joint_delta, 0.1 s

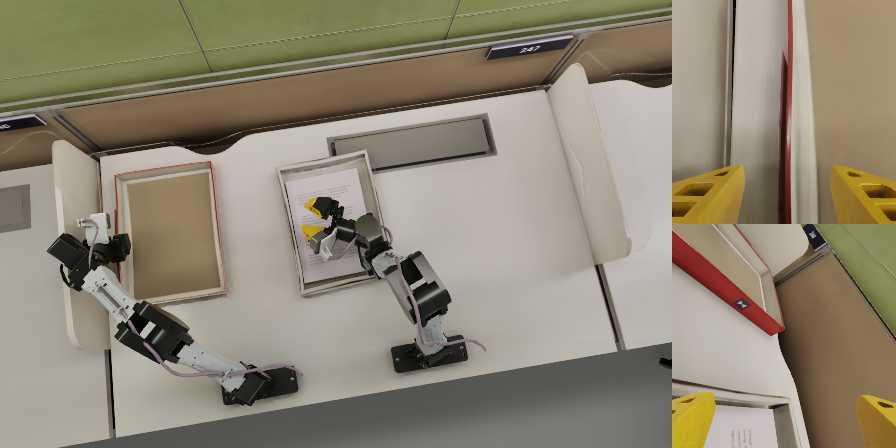R joints 20 116 43 65 -40 -62, 402 30 132, 50 86 -9, 51 -21 83, 78. L joints 43 135 111 -39 24 39, 451 563 76, 58 -1 -81, -3 -100 -1, 46. Camera 81 10 1431, 22 -4 -98, -18 -98 0

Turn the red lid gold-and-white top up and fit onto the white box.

R500565596517347312504 L498525460549498494499
